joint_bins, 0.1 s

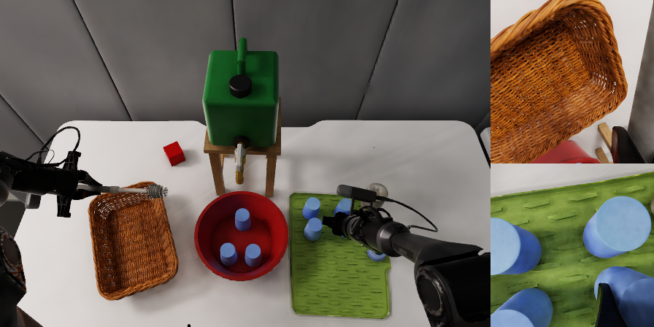R joints 13 104 -42 -45 14 67, 351 -247 61, 44 -7 -89, -20 -98 -2, 35. L joints 29 101 -73 -36 63 -38, 373 366 170, 30 -40 -86, 94 -3 34, 14. Camera -6 -23 896, 54 4 -84, 5 -100 -2

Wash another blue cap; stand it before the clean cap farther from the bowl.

128 128 128 127 128 130 0 128 128 128 128 128 128 0
